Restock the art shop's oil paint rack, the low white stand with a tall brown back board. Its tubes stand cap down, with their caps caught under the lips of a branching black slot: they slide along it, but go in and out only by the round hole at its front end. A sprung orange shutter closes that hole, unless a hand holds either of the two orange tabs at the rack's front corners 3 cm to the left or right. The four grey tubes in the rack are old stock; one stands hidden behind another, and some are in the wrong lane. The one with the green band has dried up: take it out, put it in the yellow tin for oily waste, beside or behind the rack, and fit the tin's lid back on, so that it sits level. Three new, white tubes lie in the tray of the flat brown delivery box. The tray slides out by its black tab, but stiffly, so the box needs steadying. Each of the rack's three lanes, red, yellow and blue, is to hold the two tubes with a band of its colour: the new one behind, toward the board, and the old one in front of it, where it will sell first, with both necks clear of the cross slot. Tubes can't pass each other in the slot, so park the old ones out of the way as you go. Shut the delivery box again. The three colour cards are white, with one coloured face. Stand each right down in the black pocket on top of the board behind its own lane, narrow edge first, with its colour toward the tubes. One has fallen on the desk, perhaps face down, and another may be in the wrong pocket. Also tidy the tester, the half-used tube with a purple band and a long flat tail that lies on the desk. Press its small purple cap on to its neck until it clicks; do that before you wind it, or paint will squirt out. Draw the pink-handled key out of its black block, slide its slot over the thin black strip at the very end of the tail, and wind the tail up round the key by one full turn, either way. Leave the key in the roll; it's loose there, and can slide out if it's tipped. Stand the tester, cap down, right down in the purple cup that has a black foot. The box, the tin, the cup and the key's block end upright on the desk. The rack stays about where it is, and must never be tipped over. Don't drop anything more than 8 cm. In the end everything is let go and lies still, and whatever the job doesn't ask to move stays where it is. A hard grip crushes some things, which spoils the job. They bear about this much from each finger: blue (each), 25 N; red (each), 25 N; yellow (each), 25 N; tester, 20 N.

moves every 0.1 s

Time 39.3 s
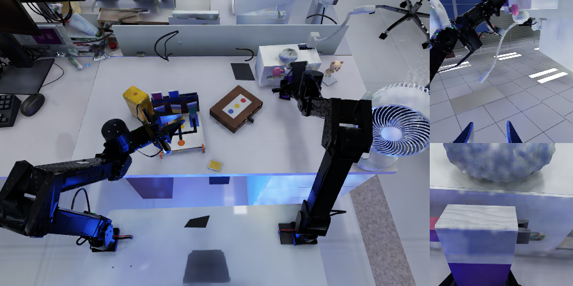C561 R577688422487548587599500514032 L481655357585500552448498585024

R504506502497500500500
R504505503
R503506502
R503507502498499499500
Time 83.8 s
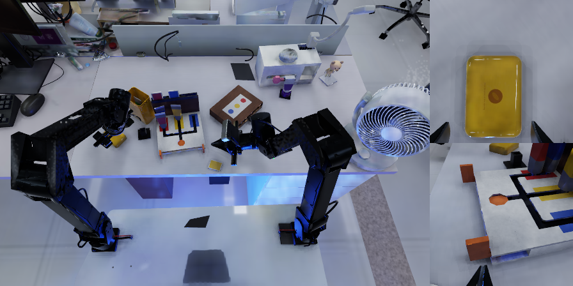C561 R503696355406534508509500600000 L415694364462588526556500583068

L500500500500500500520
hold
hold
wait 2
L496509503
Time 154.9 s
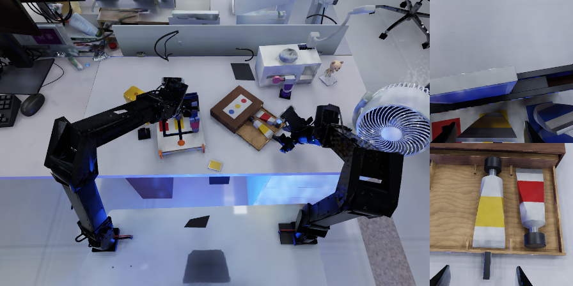C561 R563693365450572547568500573049 L471684386499578562600500500050

L501500502
hold
hold
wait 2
L501500500500500500492
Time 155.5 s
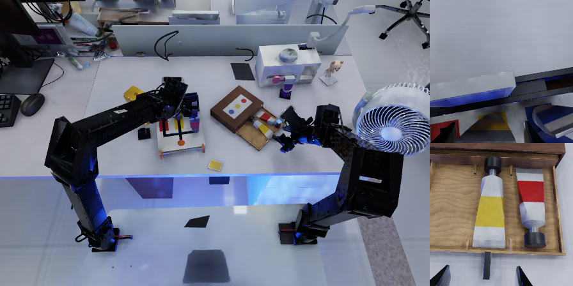C561 R563693365450572547568500573049 L471684386500578562600500500048

L500500500500500500492
L500500499500500500484
L500500499500500500484
L500500499500500500484
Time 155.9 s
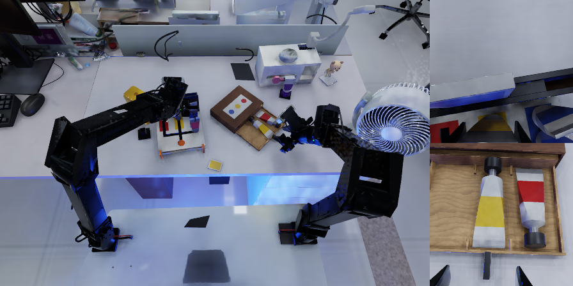C561 R563693365450572547568500573049 L471684386500578562600500500035

L500500499500500500484
L500500500500500500492
L500500500500500500492
L501500492500497500492
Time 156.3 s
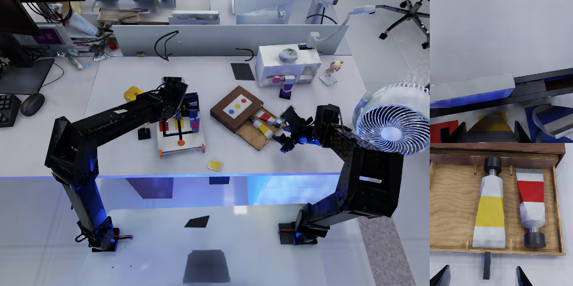C561 R563693365450572547568500573049 L471684386500578562600500501035

L502500484500495500490
L501500479499493500490
L500499478499492500490
L500499478499492500490
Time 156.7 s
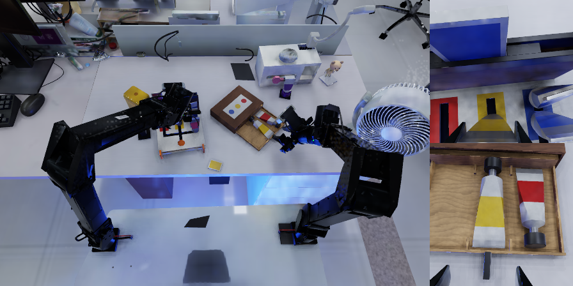C561 R563693365450572547568500573049 L472684379495578562600500508035

L500499478500492500490
L499498479500492500490
L499498482500493500490
L498498487500494500490
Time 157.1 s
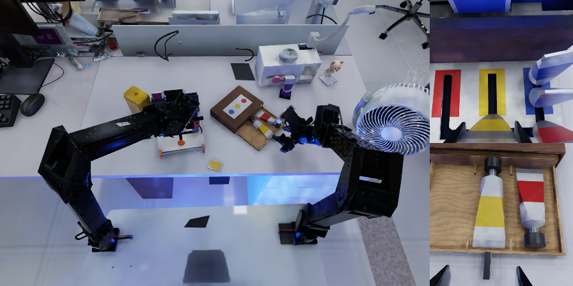C561 R563693365450572547568500573049 L474684372491579561599500515035

L497499494501496500490
L497499498
L493498499
L490497499
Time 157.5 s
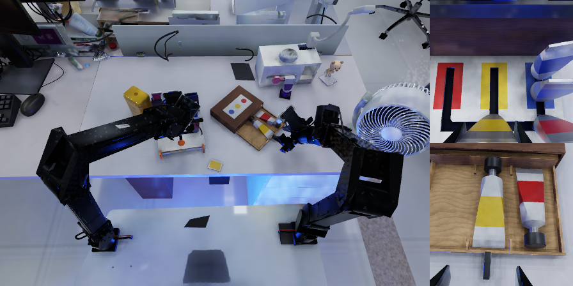C561 R563693365450572547568500573049 L473684370490579561599499517035

L489498499
L490498500
L491498500
L491498500
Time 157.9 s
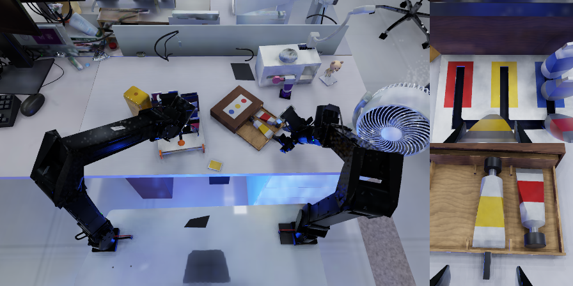C561 R563693365450572547568500573049 L470684369490579561599500517035

L493498500
L496498500
L498498501
L498498501
L498498501
L498498501
L498498501
L499499501
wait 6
L492499499
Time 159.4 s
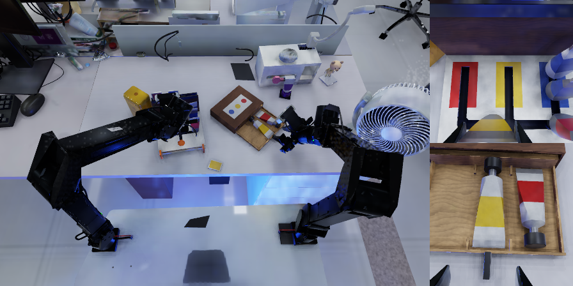C561 R563693365450572547568500573049 L468684369490578561599499517035

L485499499
L481499498
L483499498
L484499498
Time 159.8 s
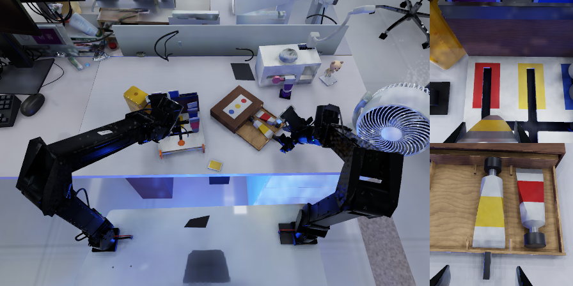C561 R563693365450572547568500573049 L461684368488578561598500519035

L485499498500500499490
L492499498
L497499499
L497499508
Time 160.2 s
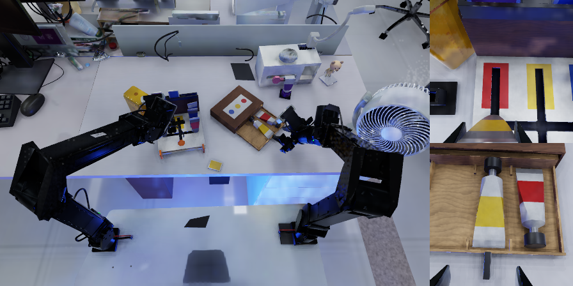C561 R563693365450572547568500573049 L459684368490579561598498518035

L496499516
L496498523
L496498524
L497498523
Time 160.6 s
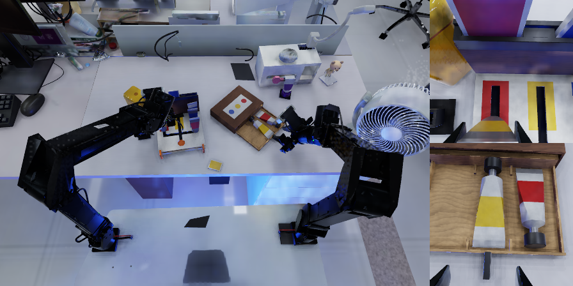C561 R563693365450572547568500573049 L458684375490579560598499519035

L497498520
L498498517
L499498511
L499498509
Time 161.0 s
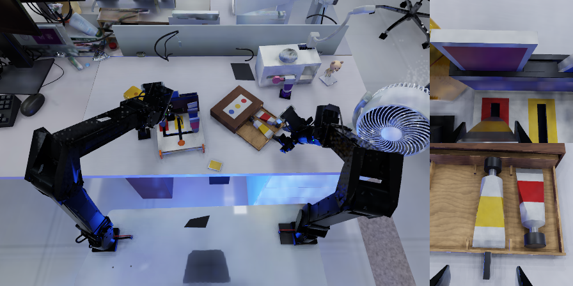C561 R563693365450572547568500573049 L457684380489579560598499519035

L499498509
L499498511
L499498511
L499498510
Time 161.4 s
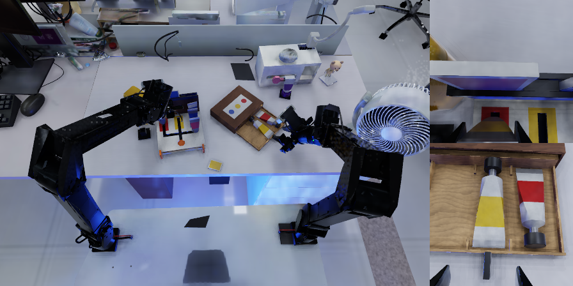C561 R563693365450572547568500573049 L456684382489579560598499519035

L500498509
L500498506
L500498504
L500498503
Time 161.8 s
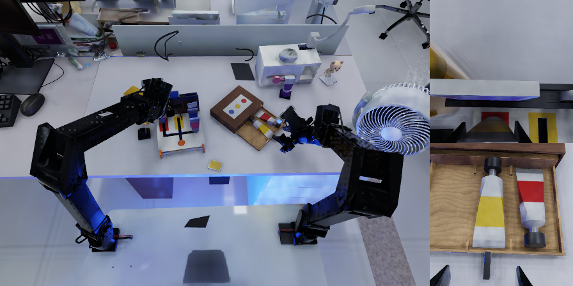C561 R563693365450572547568500573049 L456684384489579560598499519035

L500498503
L500498503
L501498503
L500498503
L500498502
L501498502
L500499502
L500499501
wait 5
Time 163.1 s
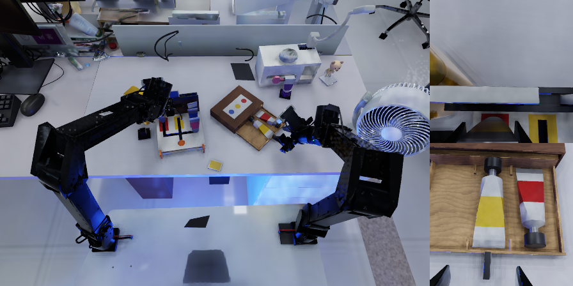C561 R563693365450572547568500573049 L456684384489579560598500518035

R500500500500500500492 L500499501501500500516
R500500500500500500492 L501499501501500500516
R500500500500500500495 L502501498499501500511
L503506493496502500500
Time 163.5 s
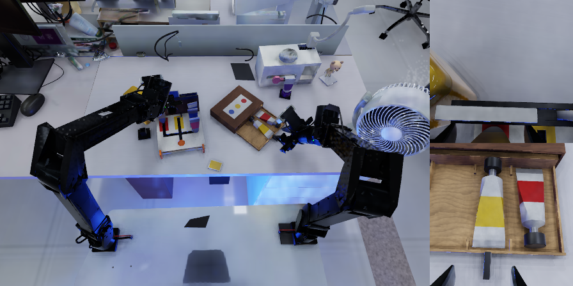C561 R563693365450572547568500573042 L455682386488576563598499520050

L503507493496502500500
L502505495497501500500
L501503497
L502496493
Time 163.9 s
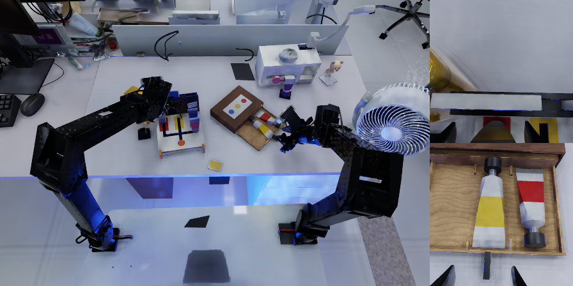C561 R563693365450572547568500573041 L456683384488578561598500519050

L502490491
L502487490
L500492494
R498502501 L499494495
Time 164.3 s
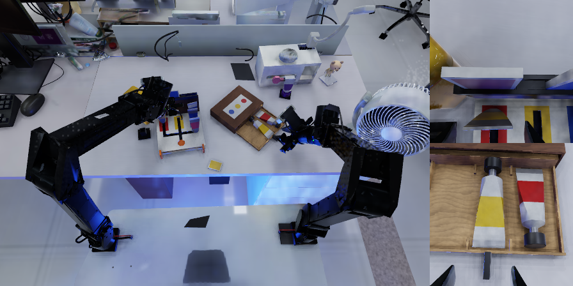C561 R563693365450572547568500573041 L457679381489579561598499518050

R497504503 L499493496
R497505504 L499492495
R497505503 L499492495
R498506503 L498493495
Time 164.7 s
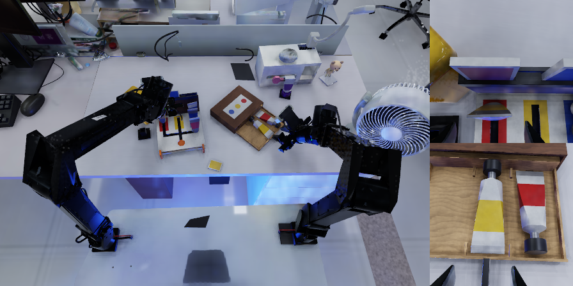C561 R562695367449572547568500573041 L457677379489579561598500518050

R498506503 L498493496
R499505502 L498494497
R500503501 L498496499
L498498500
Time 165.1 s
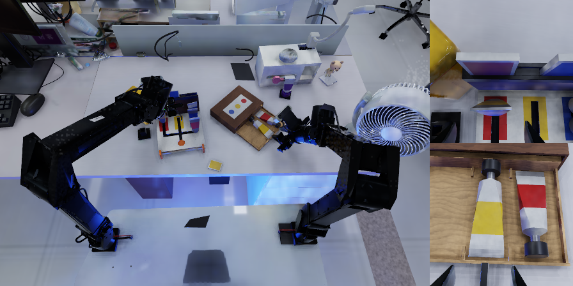C561 R561696367449572548568500573041 L457676378489579561598500518050

L498498500
L498499500
L498499501
hold
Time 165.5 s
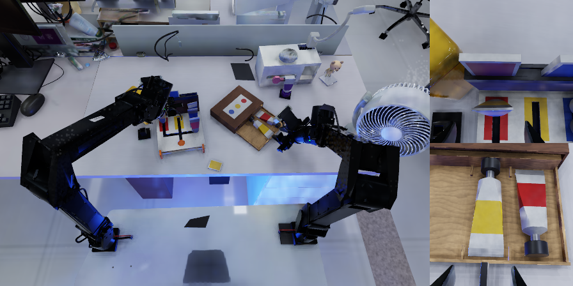C561 R561696367450572548569500573041 L457676378489579561598500518050

hold
hold
hold
R495506504
R491511508
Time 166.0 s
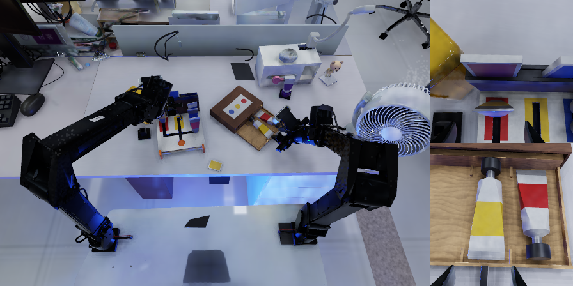C561 R560698368450573547568500573041 L457675379488578561598500519050

R493509507
R495507507
R495507507
R495507506
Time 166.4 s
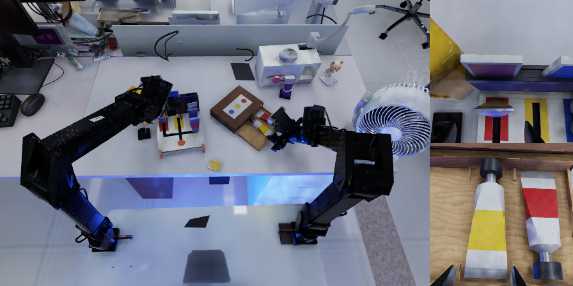C561 R558701370450573547568500573041 L457675379488578561598500519050

R497504504
R498503504
R497504504
R496505505
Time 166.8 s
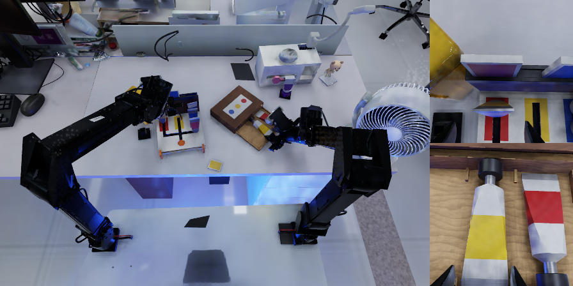C561 R556703371450573547568500573041 L457675379488578561598500519050

R496504505
R498503504
R500501503
R501500502
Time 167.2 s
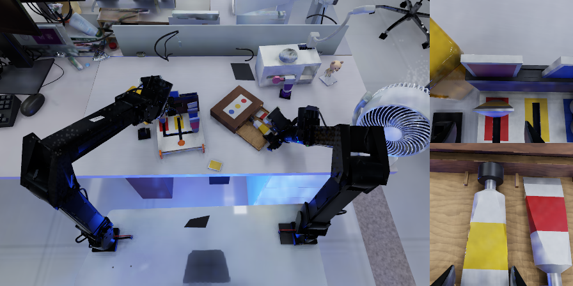C561 R555704372449572547568500573041 L457675379488578561598500519050

hold
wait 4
R501501500500500500492 L500500500500500499492
R501501500500500500492 L500500500500500499492
R501500500500500500484 L501500499500501499484
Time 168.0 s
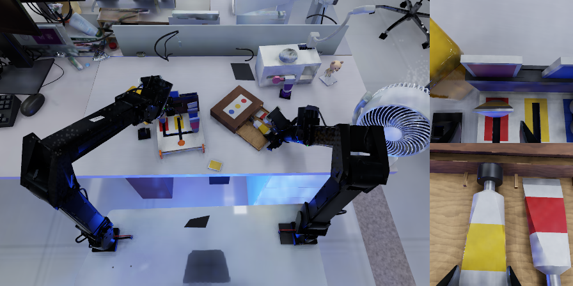C561 R555704372449572547568500573035 L457675379488578561598500519041

R501500500500500499484 L501500499500501500484
R501500500500500499484 L501500499500501500484
R501500500500500500492 L500500499500500500484
R501501500500500500492 L500500499500500500485
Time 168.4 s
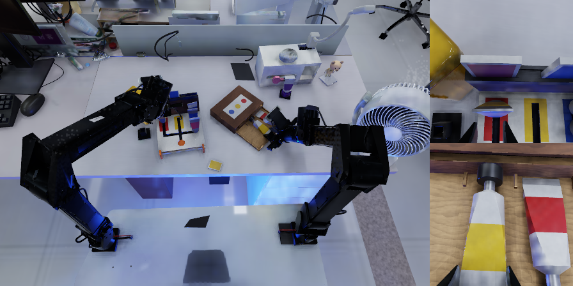C561 R555704373450572547568500573034 L457675379489578561598500519016

R500500500500500500492 L500500500500500500488
L500500500500500500491
L501500500500500500493
hold
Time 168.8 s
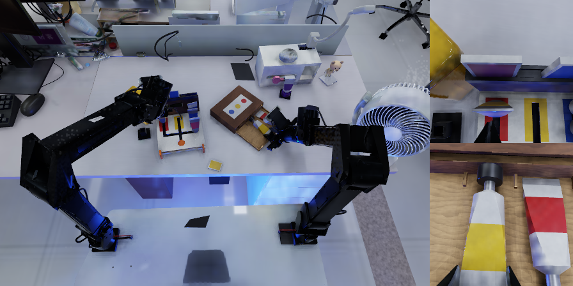C561 R555704373450572547568500573034 L457675379489578561598500519000

hold
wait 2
R500496499
R500491499
R500476497501498498490
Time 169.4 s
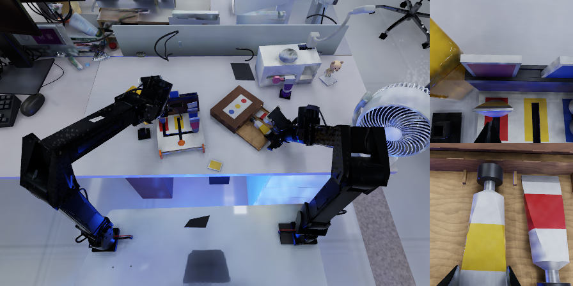C561 R556703372451573547569500573034 L457675379489578561598500519000

R497462496504495498490
R485468496509484491490
R472482495513474484490
R463487495515469480490
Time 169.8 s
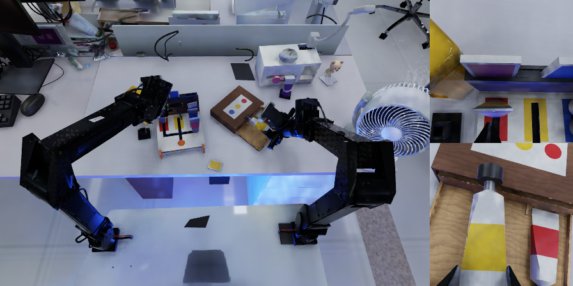C561 R550694370452575545550482584034 L457675379489578561598499519000

R462484498518469480490
R460482499519469480490 L499503497501508499500
R459482498518469480490 L498505494502516497500
R458481498518469480490 L499508489504529495500
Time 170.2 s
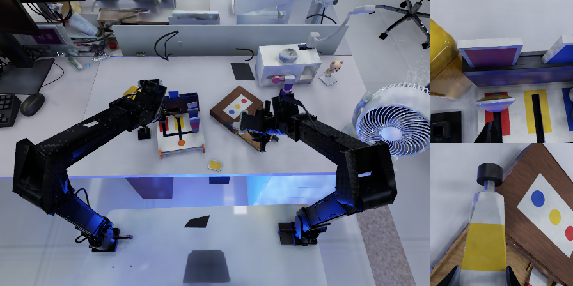C561 R535688369454578543506454589034 L456677376499578563600497506000

R458481498518469480490 L500509486507538493500
R457481498518469479490 L501510482508543493500
R457483497517469479490 L503510481510545493500
R457484497517470479490 L503511479510546493500
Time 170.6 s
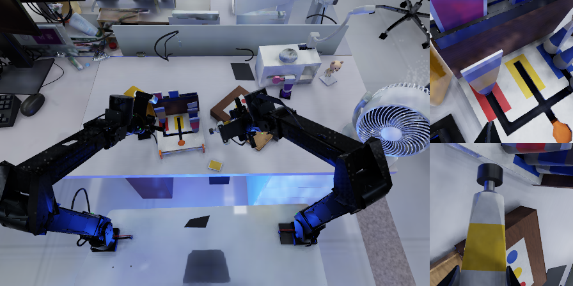C561 R518682368458579544459440569034 L454683369536572559590489458000

R457484497517470479490 L503512477510546492500
R456484497517469479490 L502512474510546492500
R457484496517469479490 L502514471509546492500
R458486496517469479490 L501515469508546491500
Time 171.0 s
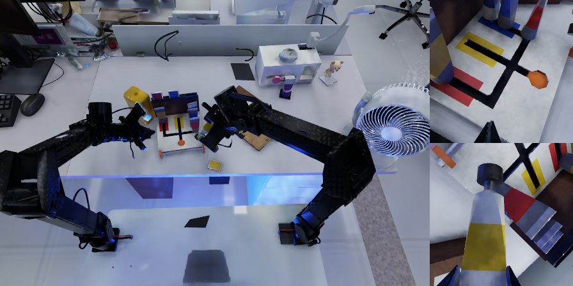C561 R501677366462580546423445532034 L452689360570562536554487417000

R458487497517470479490 L500513469509546490500
R459489497517469479490 L500512467508546489500
R460490497517469479490 L500510466508546489500
R462493497518469479490 L500508467508544488500
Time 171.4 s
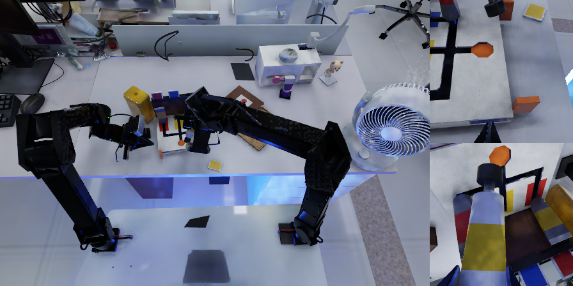C561 R486674364464580548407466487034 L451696352585553496500493400000

R463494497518469479490 L499506468507543488500
R468496498516472480490 L507506478504529491500
R472497498515474482490 L517505486502516494500
R482498499511481487490 L523501495500506496500
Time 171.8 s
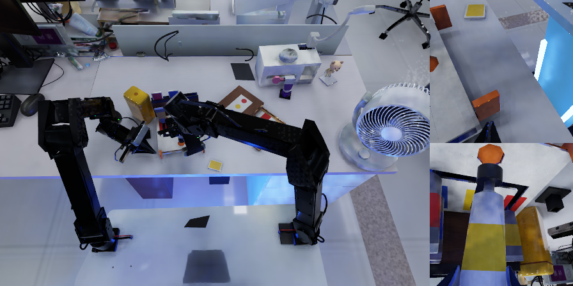C561 R474675363465578551413493452034 L454700346582549470466501406000

R488497499508487492490 L523498499499501497500
R493502500505493497490 L523496502498498497500
R495507500502497500490 L523495502497497497500
R496505500 L516495501498497497500
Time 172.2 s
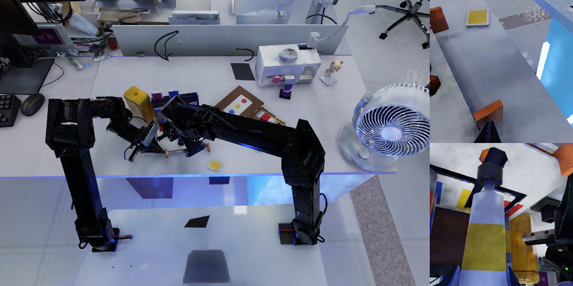C561 R473677362466578552417501444034 L461700347582549469464501407000

R497500500 L509495500498498497500
R496496500 L504495499498498497500
R497496500 L503495499498498497500
R497496500 L503495499498498497500
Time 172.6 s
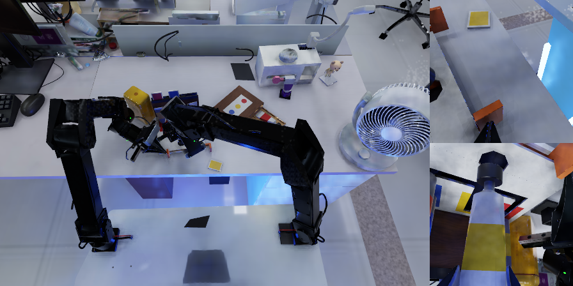C561 R473678363466578552417501444034 L462700347582549469465501407000

R497497500 L503494499498498497500
R497497500 L503495499498498497500
R498498499 L503495499499499497500
R499498499 L502496500
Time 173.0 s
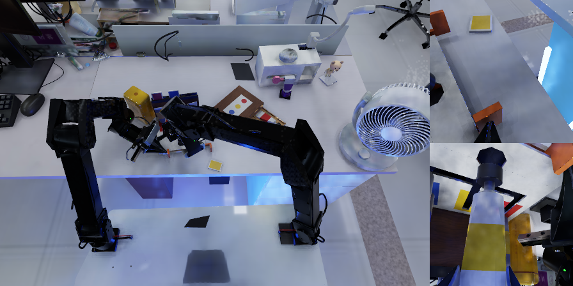C561 R472677363465578552417500444034 L462699347583547470466500406000

R499498499 L501497500
hold
hold
hold
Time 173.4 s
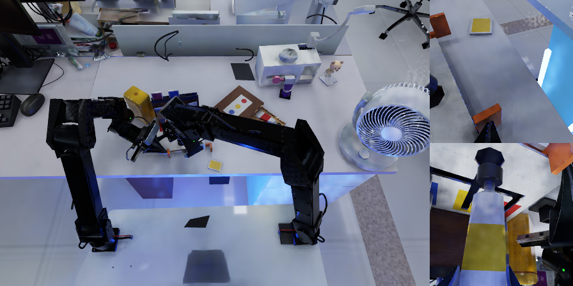C561 R472677362465578552417500444034 L462699347584546470466500406000

hold
hold
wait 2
R500503500501499499490
R500506499
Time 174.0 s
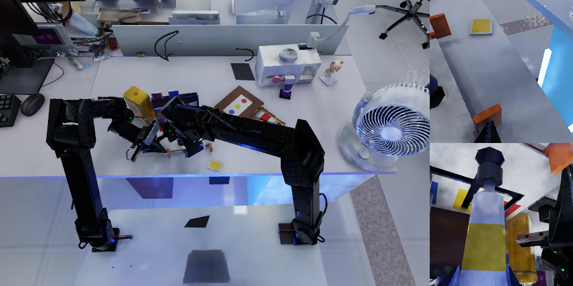C561 R472678362464577552417500443034 L462699347584546470466501406000

R500509500502499500490
R500510501503500501490
R501507500507501503490
R502502498510501506490
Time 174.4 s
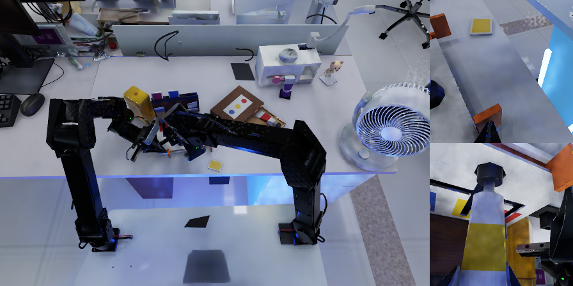C561 R473681361462574556418501443034 L462699347584546470466501406000

R502501496511500507490
R502502495511500507490
R501499498508500504490
R500499499506501504490
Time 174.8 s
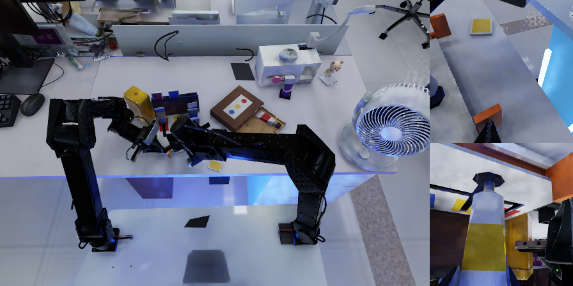C561 R474682359457565563418501443034 L463699347584546470466501406000

R502500498506501504490
R502502498506501504490
R500502500504501502490
R499504501
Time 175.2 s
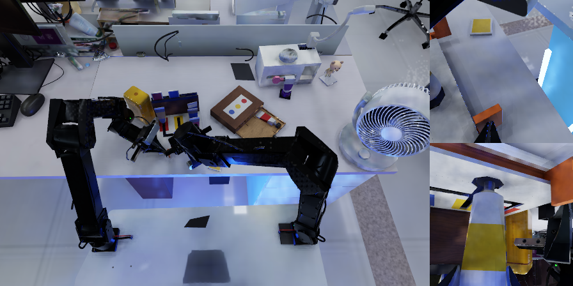C561 R474683358455560566418501443034 L463699347584546470466501406000

R500505502
R501506501
R501505501
R500504501
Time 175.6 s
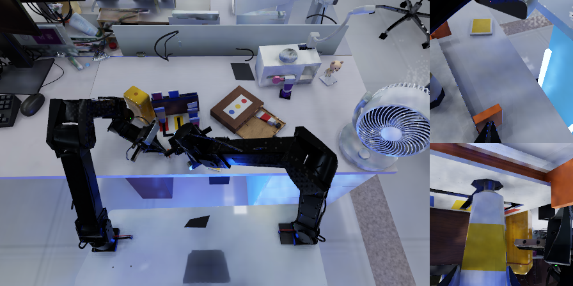C561 R474684358455559567418501443034 L463699347584546470466501406000

R500503502
R500503502
R501502501
hold
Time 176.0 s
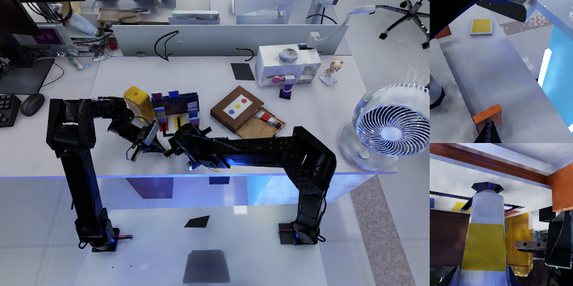C561 R474685358455559567417501444034 L463699347584546470466501406000

hold
hold
hold
R500499505
R500498509
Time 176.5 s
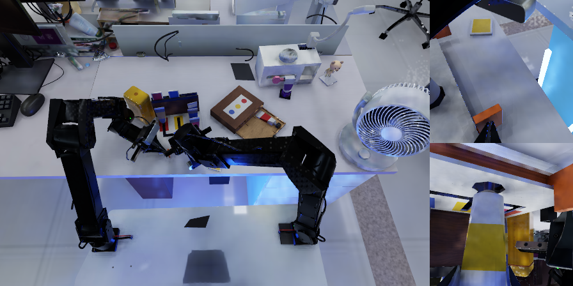C561 R474684359456559567417502444034 L463699347584546470466501406000

R499497512
R499497512
R497498514499500500490
R497498517499502500490
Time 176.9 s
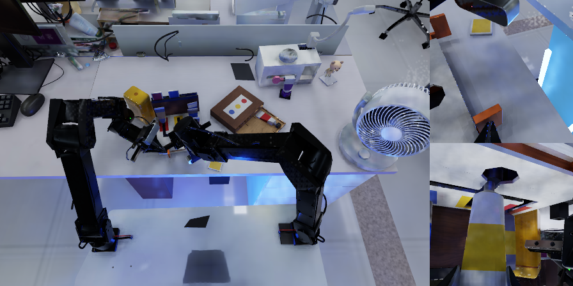C561 R474684365456559568417502445034 L463699347584546470466501406000

R497498519500509500490 L489500498
R497498517500514501490 L480500497
R499498512500513501490 L481501495
R501498505499507501490 L484500494
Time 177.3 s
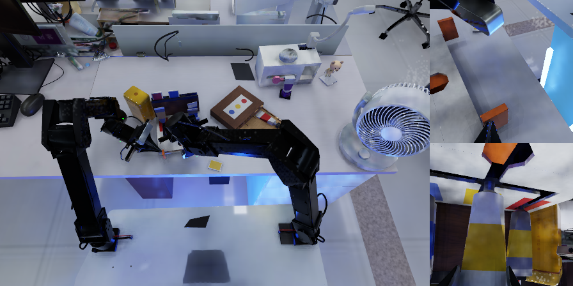C561 R472684370465559573410502456034 L458698348585545473468503405000

R501498501 L485499493498502502500
L485499492497502503500
L486501492498502503500
L488501492498503503500
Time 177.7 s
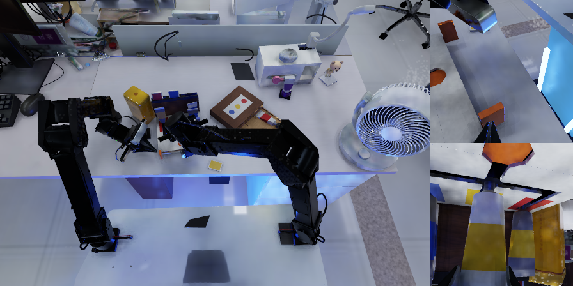C561 R472684370466559573410502457034 L454696347585544473468503405000

L488500493498503503500
L489500493498503503500
L489500493498502503500
L490501493498502503500
